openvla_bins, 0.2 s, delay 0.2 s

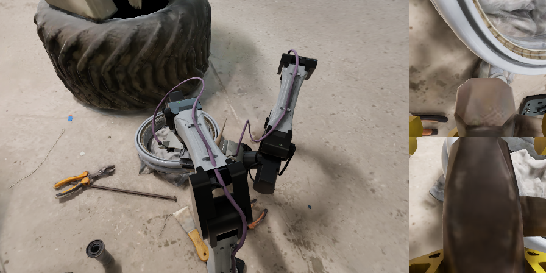R 57 80 809, -81 7 58, 19 -91 37, 41. L -14 55 777, 23 45 87, 19 -89 41, 80. Camera 799, 0 -65 -76

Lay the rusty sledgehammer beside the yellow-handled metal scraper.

128 128 128 128 127 128 0 128 131 133 127 129 127 216
